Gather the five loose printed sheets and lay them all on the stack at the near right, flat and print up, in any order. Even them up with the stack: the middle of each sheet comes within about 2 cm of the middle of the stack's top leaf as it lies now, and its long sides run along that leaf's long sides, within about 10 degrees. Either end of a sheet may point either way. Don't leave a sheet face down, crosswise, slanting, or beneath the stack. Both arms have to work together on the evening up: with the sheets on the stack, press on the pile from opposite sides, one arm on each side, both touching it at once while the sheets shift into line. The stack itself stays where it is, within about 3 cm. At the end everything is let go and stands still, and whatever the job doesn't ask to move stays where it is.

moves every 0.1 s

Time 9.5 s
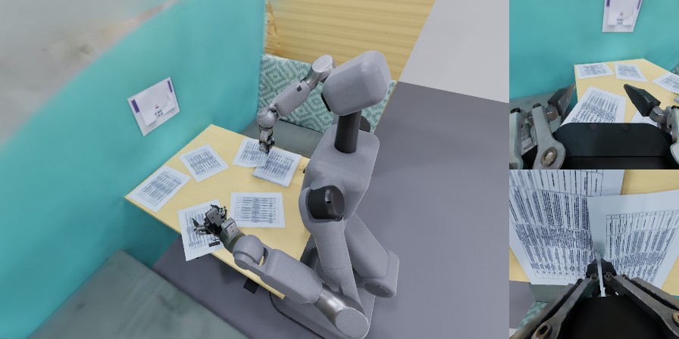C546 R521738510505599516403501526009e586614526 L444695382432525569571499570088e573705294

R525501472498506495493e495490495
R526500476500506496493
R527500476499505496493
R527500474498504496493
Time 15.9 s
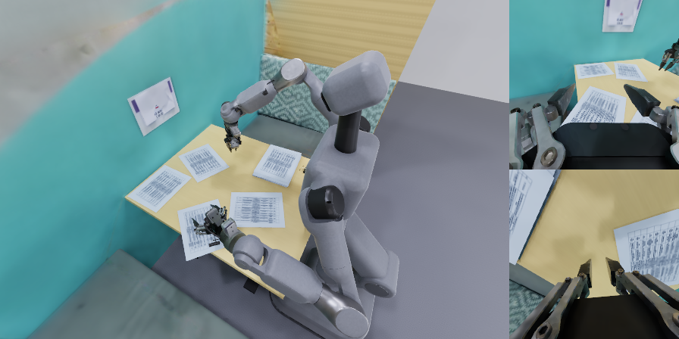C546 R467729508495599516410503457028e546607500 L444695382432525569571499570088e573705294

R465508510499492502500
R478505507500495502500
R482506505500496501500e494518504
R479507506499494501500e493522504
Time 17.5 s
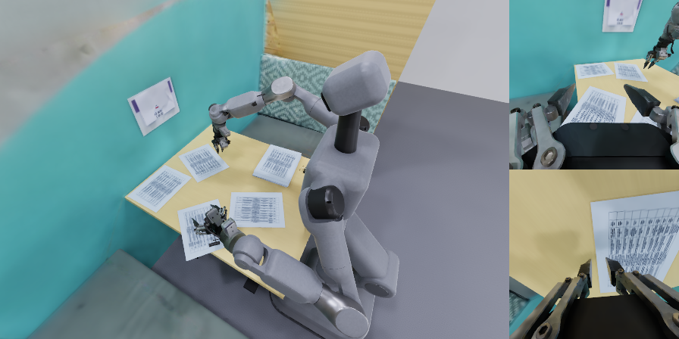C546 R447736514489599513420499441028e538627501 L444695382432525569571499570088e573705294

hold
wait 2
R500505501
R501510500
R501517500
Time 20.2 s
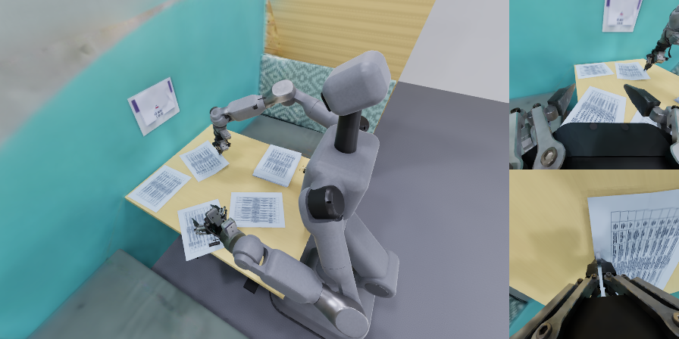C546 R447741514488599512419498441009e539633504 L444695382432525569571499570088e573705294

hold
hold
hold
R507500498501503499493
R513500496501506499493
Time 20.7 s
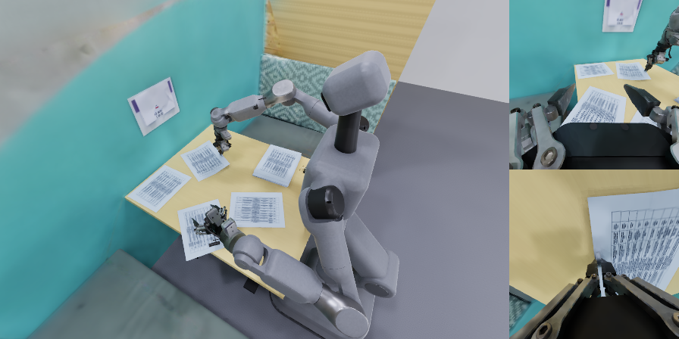C546 R449742514489598514417499444009e540633505 L444695382432525569571499570088e573705293

R520498491500508499493 Le499485485
R526497490500510499493 Le498480480
R530497488500511499493 L501503500
R532498487501512498493
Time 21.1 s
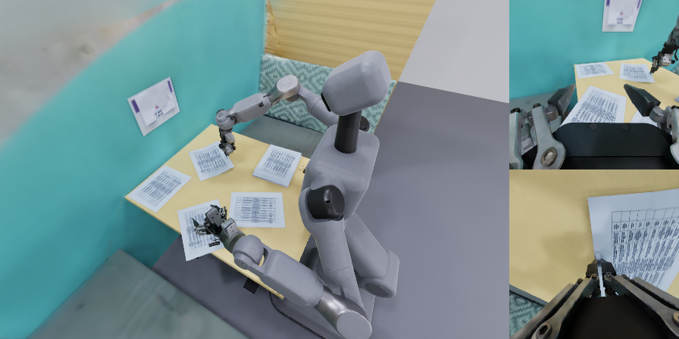C546 R458742511493599515410500456009e544630508 L445695382432526569571499570088e573701290

R533496488501512498493 Le497481484
R534496487500512498493 Le497476479
R534494489500512498493 L501503499
R534494490501512498493
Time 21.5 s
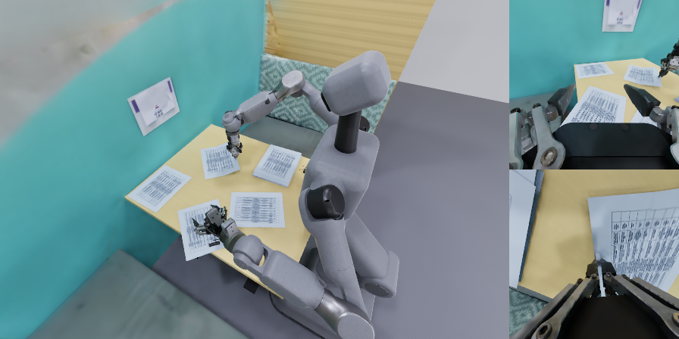C546 R473740505499598517403504476009e551626513 L445695382432526569571499570088e572696285

R534493490501512498493 Le497482486
R534494490500511498493 Le496479484
R534495490500511498493
R535496490500512498493
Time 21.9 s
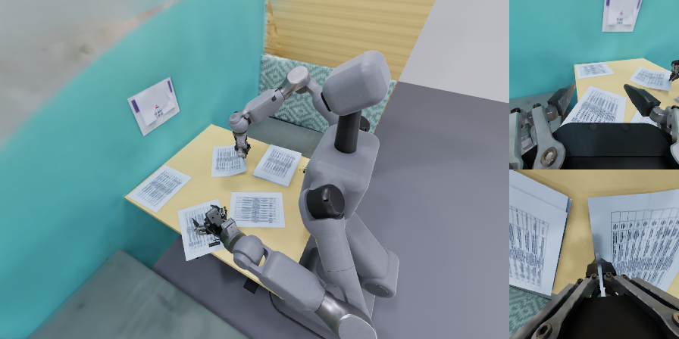C546 R487739501505598518400507493009e557622516 L445695382432526569571499570088e571692282

R535497490500511498493
R535498491500511498493e514487504 Le496483488
R535499491500510498493e514485503 Le495482487
R534498494501509498493
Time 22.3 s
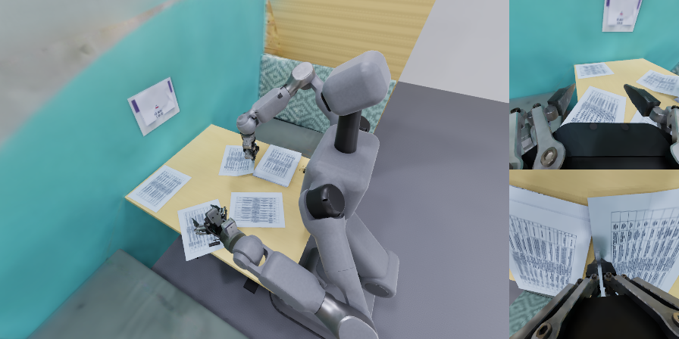C546 R501738498511598516401510510009e562619519 L445695382432526569571499570088e571689280

R535498493500509498493
R535499492499509499493
R534499492499509499493e517488504 L504506501499503499493e496484490
R535499492499508498493e515486502 L508512501497506498493e494479487
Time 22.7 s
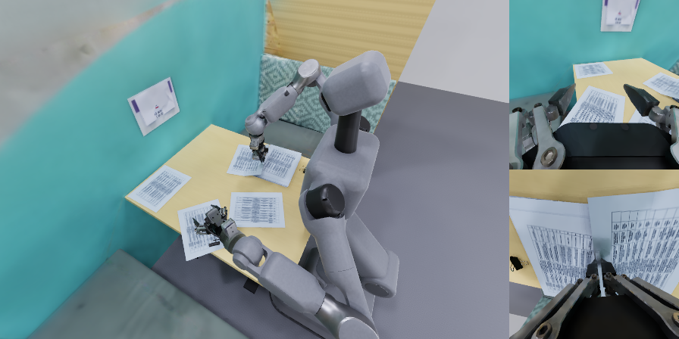C546 R515738494515598513403512523009e569616521 L446697382434527571573499568086e570686278

R535498496501507498493 L512522500495508496481
R535499494500507498493 L514525500494510495485
R535499494500507498493 L517529500493511495475
R535497498501506499493e505463484 L517531499492510496482
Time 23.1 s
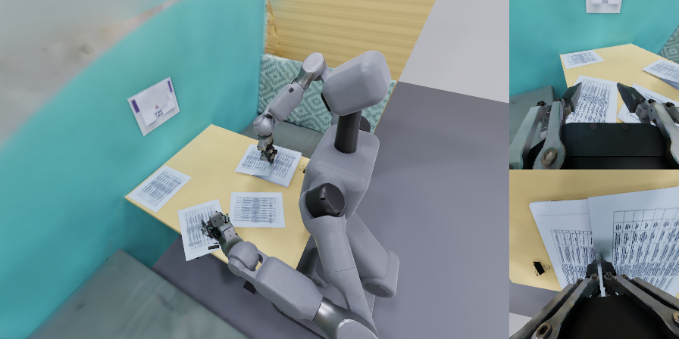C546 R528739491519598510407515533009e573607519 L452707383447537576582500557062e567679274

R536497498501505498493 L518532500492510495474
R537498496501504498493 L520532502492510495482
R535500493500504498493e507480490 L520533502492508496479
R535501492500503498493e505481490 L521533502492508496487
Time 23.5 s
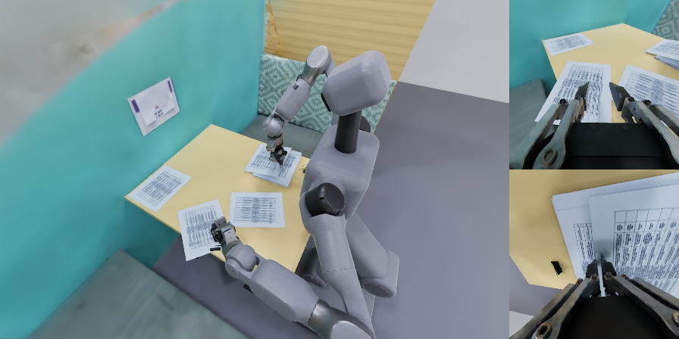C546 R542739488522597509409517539009e576599515 L460720383459549577589501546035e563673271

R531503493 L520530502492507496492
R527504492500501499493 L516525502494505497500
R522504492e498491492 L514520502495504497500
R512502497e492487487 L508512502497502498500
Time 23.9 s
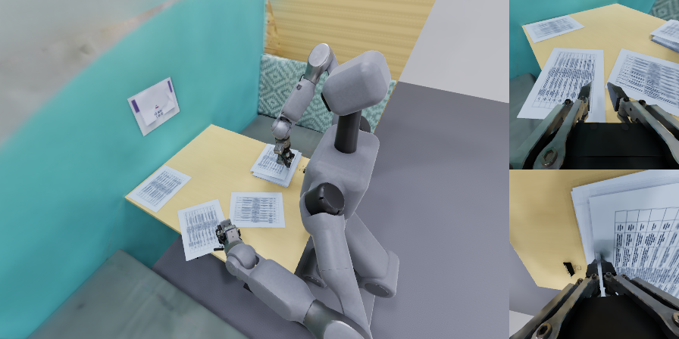C546 R552741484523597508410518540009e577595513 L466729384467556575592501540031e559670269

R508500500 L506509501498502499500
R506499500 L507510501497502499500
R507500498500500499493e490487485 L508510501497502499500e492490497
R505500498e485484480 L507509502e493490497
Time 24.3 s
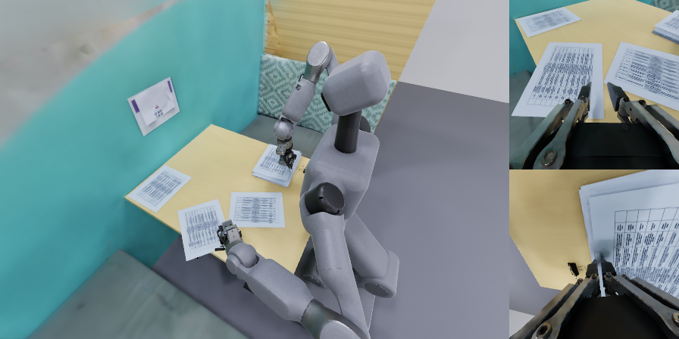C546 R554741483523597507410519540009e574592510 L467733384468560574592502538031e557668269

R504499503 L507507503499501499500
R504499501 L507507502498501499500
R504500499e489488482 L506506502
R504500499e485485477 L507507503498502499500
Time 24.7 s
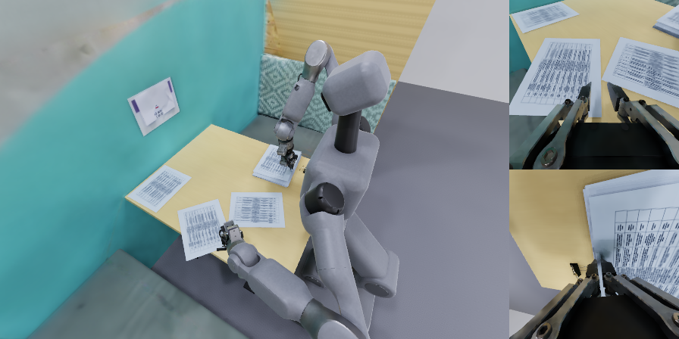C546 R556741482524597507410519540009e570588505 L469735384470562573593502537031e556666268

R503498504 L505504502
R501499502 L502501502
Re495496492 L502500501
Re495496493 L502500501
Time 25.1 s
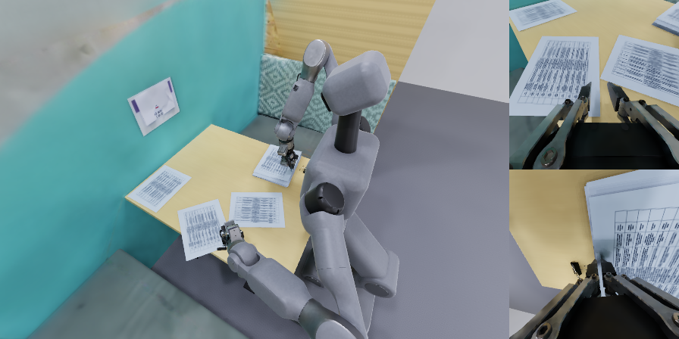C546 R556741483524597508410519540009e568586501 L470736384470562572593502536031e555666268

R500499503 L501500501
R499499502 L501500502
hold
hold
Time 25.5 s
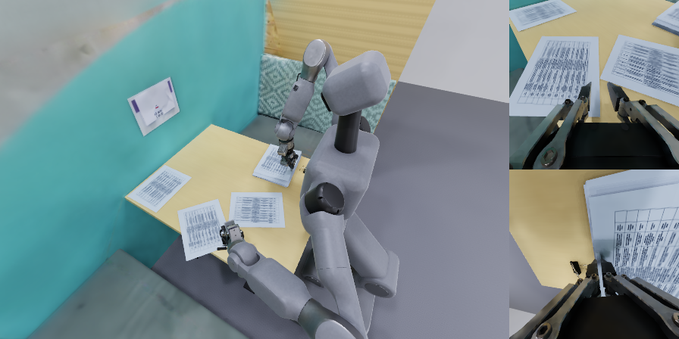C546 R556741483524597508410519540009e567585500 L470736384471562572593502536031e554666268

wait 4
R500500500500500500517 L500505500
R500500500500500500517 L500510500
R500494504500500500515e496488484 L500517499
R500489508500500500505e501483481 L498520499
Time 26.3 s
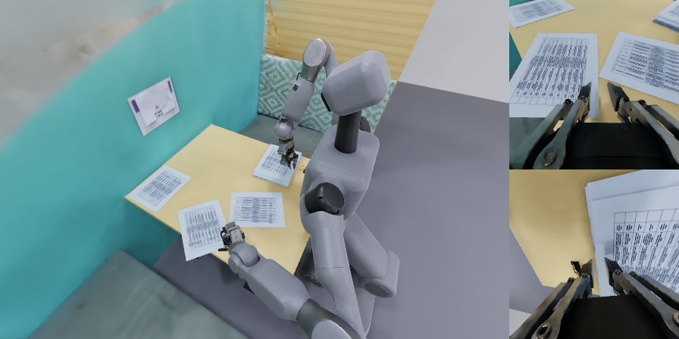C546 R556739483524597507410519540024e568583498 L471741385471562573593502536031e553666268

R500485519500500502511 L499518499
R500484524498501504510 L498515498
R501485529497502505519 L498512499
R500487533497502505514 L498511498
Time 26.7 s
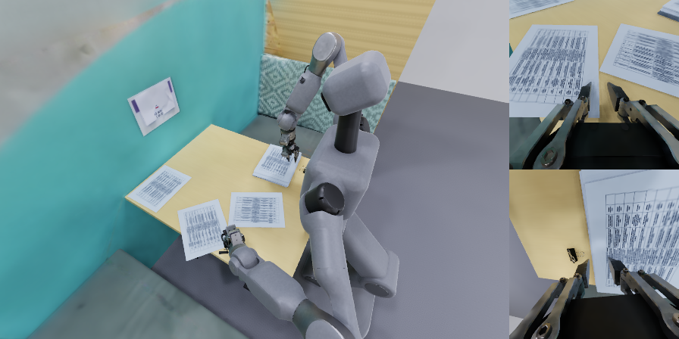C546 R556734493519598504409516539040e578578497 L471746385471562573593501536031e550666268

R500490534497503505521 L498507499
R500491535497502505515 L498505498
R501493536497502506521 L498502499501500500470
R501495536497502506515 L498502499500499500470
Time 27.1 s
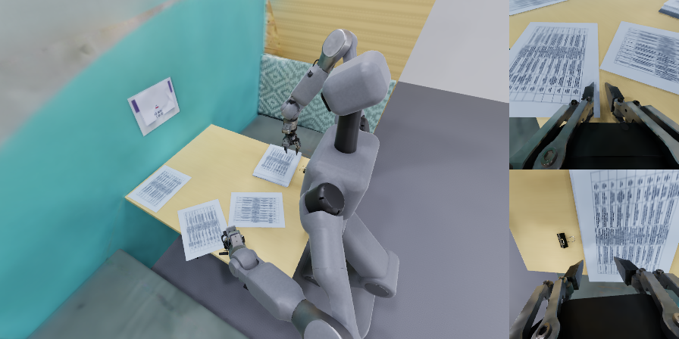C546 R556730506512599499409511540063e590577500 L471748385471562573593501536015e550666268

R502496536497502505521 L498501499500499500480
R501497536497502505515e528509515 L499500500500500500492
R501498537497502505517e528512516 L499500499500500500492
R500499536496502506511 L499500499500500500492
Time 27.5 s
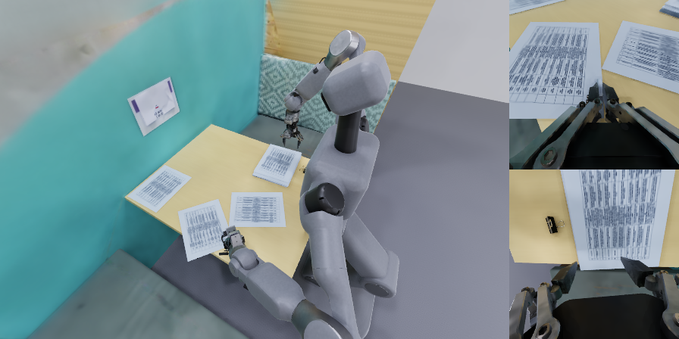C546 R557729520504600493409507540084e600580505 L471748385471562573593501536009e550666268

R500500536497502506506 L499495499
R501501537497501505500 L499489499
R501501523498501503500 L500491500
R501502521499501502500 L501489501
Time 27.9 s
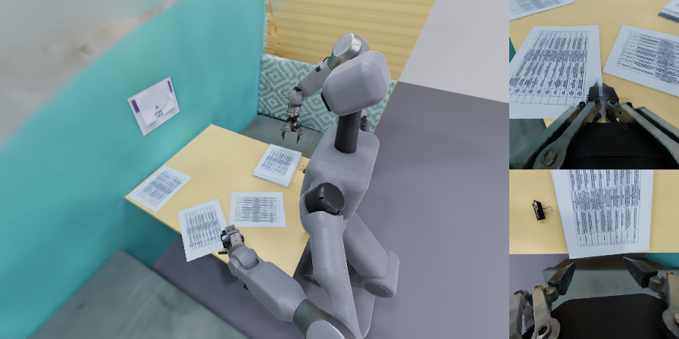C546 R557729531498599489409502541088e606584509 L470745385471562573593501537009e551666268

R501503519498500503500 L501488500
R503503522498501503500e512513511 L500486501
R503503513e509509508 L501492500
R501503511 L501497501
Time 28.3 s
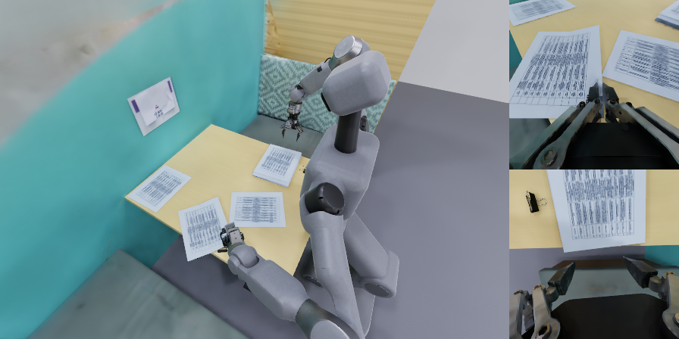C546 R557730538495599487409500542088e609587512 L470741385471562573593501536009e552666268

R500502510499500501500
R501503510499500502500
R501503509
R502503508499500501500
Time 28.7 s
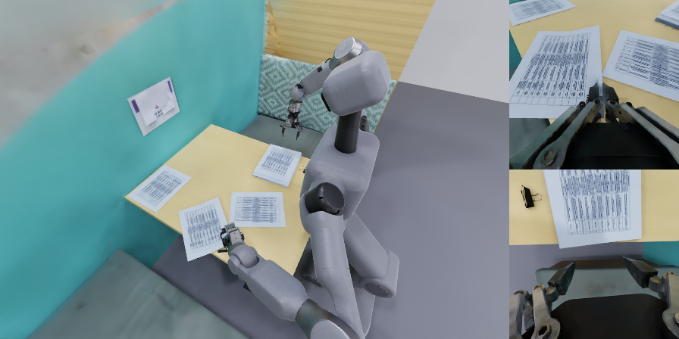C546 R557730541492599486409499542088e610589514 L470741385471562573593501537009e552666268

R501503507
R502504507499500501500
R502503506
R502503504
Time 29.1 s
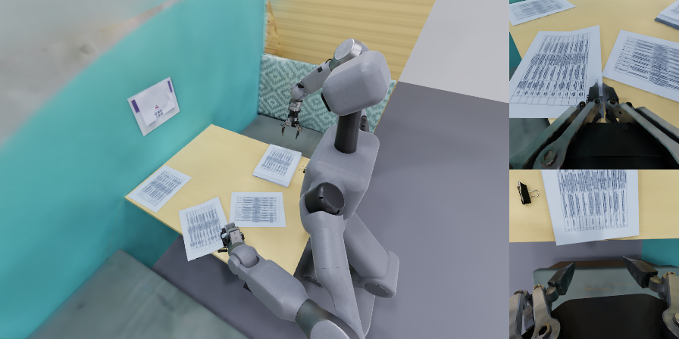C546 R557731544490598485409498542088e610591515 L470741385471562573593501536009e552666268

R502502501
R502502499
R501502499
R501502499
R501502499
hold
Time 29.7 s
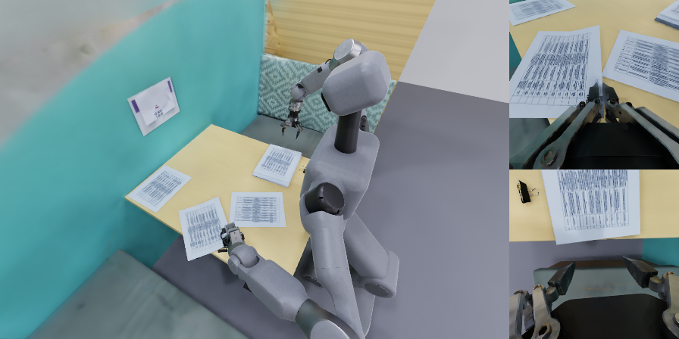C546 R557731544491598485409498542088e610591515 L470741385471562573593501536009e551666268

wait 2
L500500507500503500492
L499500514500506500492
L497500521500508501492
L497500526500510500492
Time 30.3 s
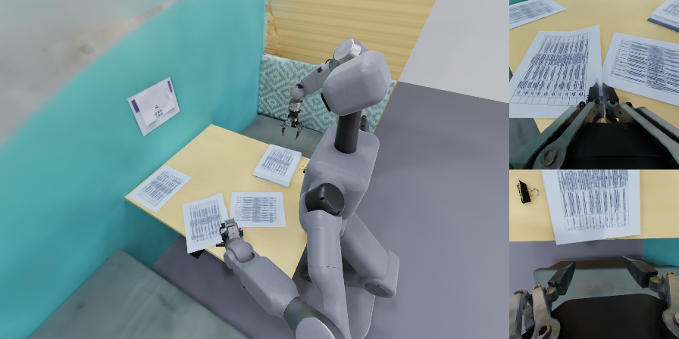C546 R557731544491598485409498542088e610591515 L471741392478562575596501528009e541663269

L497500530500512500492
L495500532500512501492
L496501530500511501492
L497503516499507501492
